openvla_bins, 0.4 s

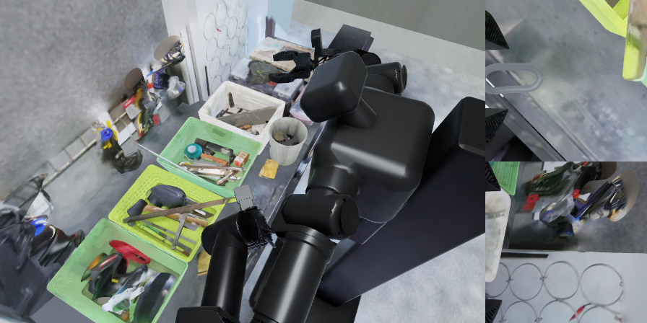R 92 -352 1089, -95 -4 31, 21 -81 54, 103. L 21 256 963, -5 37 93, 96 -24 15, 63. Camera 998, 0 -55 -83

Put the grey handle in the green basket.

128 128 128 128 128 128 255 128 128 128 128 128 128 153
